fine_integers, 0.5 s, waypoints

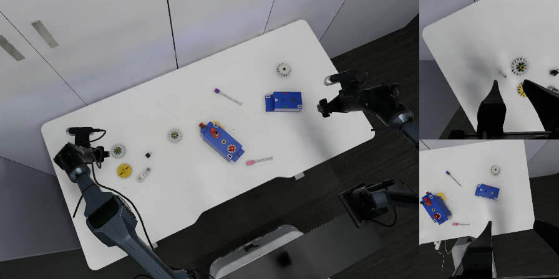R 301 -344 277, 31 -5 -95, -12 -99 2, 84. L 526 430 92, 22 -10 -97, -38 -92 1, 52. Camera 132 192 1229, 23 -13 -96, -43 -90 2
30091,-34405,27703,30615,-1723,4906,8429,52607,43025,9224,30055,-5992,3718,5172

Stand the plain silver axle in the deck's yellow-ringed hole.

30081,-34407,27700,30607,-1719,4909,8518,52925,43064,9381,30110,-5957,3947,5164
